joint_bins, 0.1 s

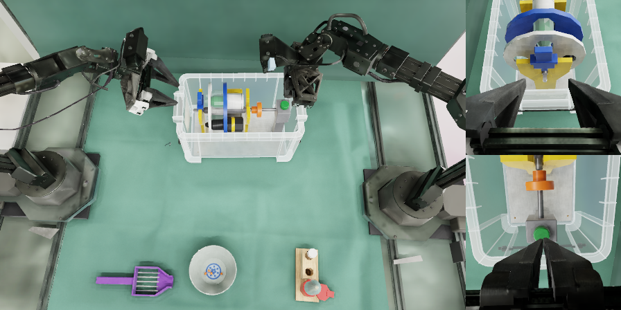R joints -35 -2 7 10 72 -41, 201 -129 204, -1 26 -97, 100 6 0, 0. L joints 47 -20 42 -61 41 84, 178 143 226, 5 -82 -56, -100 -5 -1, 45. Camera -281 -12 924, 40 1 -92, 5 -100 1

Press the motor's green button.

128 128 128 128 128 128 0 128 128 128 128 128 128 156
